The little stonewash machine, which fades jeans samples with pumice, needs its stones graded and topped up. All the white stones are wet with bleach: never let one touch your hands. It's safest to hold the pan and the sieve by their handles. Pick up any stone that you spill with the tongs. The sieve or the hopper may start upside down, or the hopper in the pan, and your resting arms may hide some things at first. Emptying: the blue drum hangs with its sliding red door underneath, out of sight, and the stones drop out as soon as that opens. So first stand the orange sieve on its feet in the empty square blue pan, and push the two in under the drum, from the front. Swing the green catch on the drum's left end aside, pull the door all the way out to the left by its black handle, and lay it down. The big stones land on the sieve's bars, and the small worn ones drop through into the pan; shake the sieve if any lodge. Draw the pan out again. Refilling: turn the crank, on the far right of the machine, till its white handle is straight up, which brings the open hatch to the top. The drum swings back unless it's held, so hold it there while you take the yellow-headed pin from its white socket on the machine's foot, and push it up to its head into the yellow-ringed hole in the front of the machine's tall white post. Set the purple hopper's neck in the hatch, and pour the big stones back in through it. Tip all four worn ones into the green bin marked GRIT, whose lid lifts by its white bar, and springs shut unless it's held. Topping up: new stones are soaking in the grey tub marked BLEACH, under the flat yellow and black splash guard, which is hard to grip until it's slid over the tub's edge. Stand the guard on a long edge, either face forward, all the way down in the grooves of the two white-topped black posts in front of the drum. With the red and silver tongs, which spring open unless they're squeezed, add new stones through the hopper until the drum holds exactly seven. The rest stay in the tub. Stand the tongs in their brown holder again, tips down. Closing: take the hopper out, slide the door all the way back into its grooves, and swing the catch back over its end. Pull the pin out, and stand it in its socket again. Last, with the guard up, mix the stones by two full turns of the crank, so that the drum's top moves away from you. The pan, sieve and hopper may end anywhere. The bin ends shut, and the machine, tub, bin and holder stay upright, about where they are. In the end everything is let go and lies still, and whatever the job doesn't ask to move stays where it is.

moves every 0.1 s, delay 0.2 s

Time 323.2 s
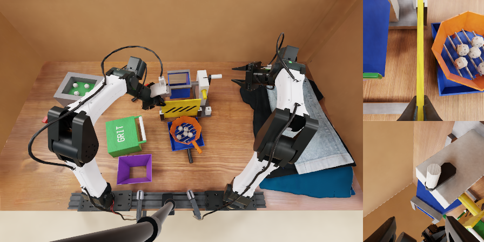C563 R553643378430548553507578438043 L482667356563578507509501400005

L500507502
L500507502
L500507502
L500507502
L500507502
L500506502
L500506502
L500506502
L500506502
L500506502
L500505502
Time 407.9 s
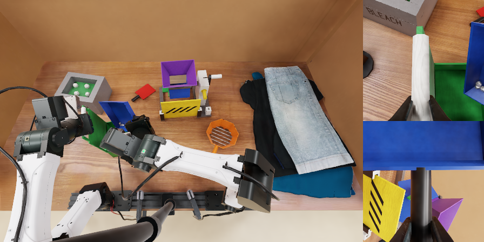C563 R466643326489541590471412537016 L412647325485578561597500524014

R518510489520493489490
R519513490518494487490
R518516491515495485490
R515517493512495485490
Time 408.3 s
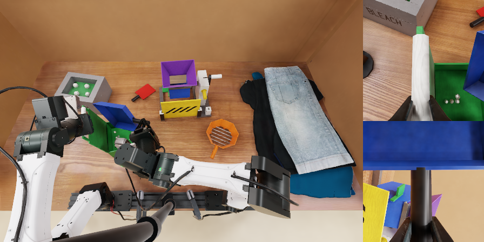C563 R468643323480517596472405511016 L412647325485578561597500524014

R513517493511495487490
R511516493510495489490
R510517492510494490490
R507518493508494489490
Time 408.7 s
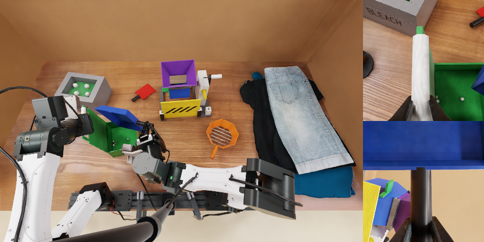C563 R470644321476506597470405499016 L412647325485578561597500524014

R503520495504495488490
R499521496501496488490
R497518496500496491490
R497516497499496494490
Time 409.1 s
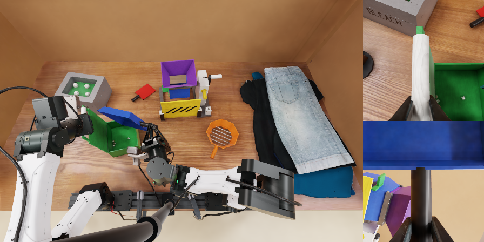C563 R473644321475500597466406491016 L412647325485578561597500524014

R497516497499496495490
R497516497499496495490
R497516497499496495490
R497516497499496495490
